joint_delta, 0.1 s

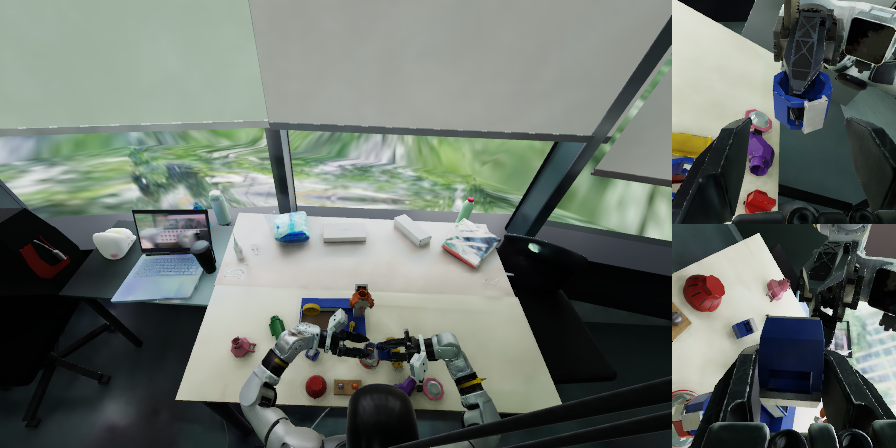R joints -42 -53 23 8 28 -47 70, 260 -47 195, -1 97 -26, 50 23 84, 28. L joints -53 53 -27 -2 -79 49 -49, 262 0 205, -6 -99 -14, -87 -2 49, 52. Camera -73 66 1016, 70 4 -71, 6 -100 0

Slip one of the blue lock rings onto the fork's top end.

R500499498500500500499472 L511461500475472500574501
